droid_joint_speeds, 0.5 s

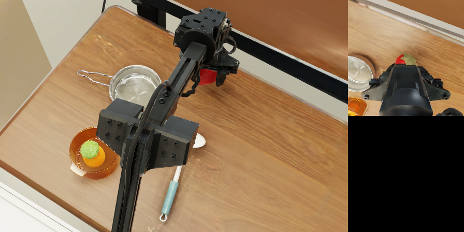R joints 10 38 -15 2 69 -11, 411 71 63, 0 0 -100, 32 -95 0, 37. Camera -22 -110 857, 38 22 -90, 50 -87 0

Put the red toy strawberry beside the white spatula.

[-0.18, -0.21, 0.39, 0.03, -0.18, -0.12, 0.55]
